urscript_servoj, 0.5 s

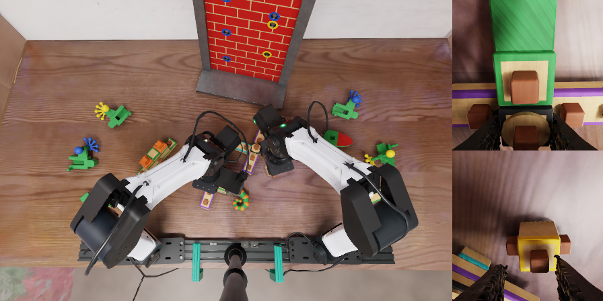R joints 30 95 59 -52 -1 103, 250 -112 55, 2 1 -100, -96 -27 -2, 35. L joints -42 93 56 -54 2 69, 198 73 50, -2 0 -100, -94 35 2, 30. Camera 0 21 873, 34 1 -94, 0 -100 -1
servoj([0.5210, 1.6576, 1.0324, -0.9053, -0.0207, 1.7964]) # right
rq_move(158) # right
servoj([-0.7410, 1.6294, 0.9809, -0.9387, 0.0357, 1.1965]) # left
rq_move(172) # left

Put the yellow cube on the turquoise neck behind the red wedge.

servoj([0.5232, 1.6700, 1.0038, -0.8956, -0.0183, 1.7984]) # right
servoj([-0.7409, 1.6403, 0.9867, -0.9452, 0.0393, 1.1796]) # left
rq_move(201) # left
